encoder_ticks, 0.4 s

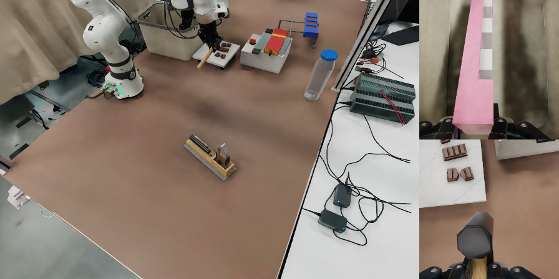R joints 18 -15 13 -149 24 141 -71, 370 -262 216, 2 26 -97, 100 -10 -1, 19. L joints -49 28 -32 -111 -2 132 98, 79 -78 132, -27 -1 -96, -10 100 1, 33. Camera 862 -1147 851, -31 50 -81, 88 48 -3
2253,1874,2195,351,2326,3648,1239,19,1496,2362,1689,788,2027,3550,3167,33

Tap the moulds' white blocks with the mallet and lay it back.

2253,1874,2195,351,2326,3648,1239,0,1464,2385,1710,758,2067,3619,3133,52
